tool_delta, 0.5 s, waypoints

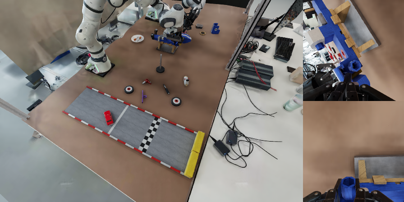R 216 754 1130, 12 96 24, -90 0 43, 29. L 296 714 1278, -52 47 -72, 61 79 8, 0. Camera 869, -1 83 56, 100 2 0

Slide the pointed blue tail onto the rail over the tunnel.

R502502499499501499471 L496490491472531532501
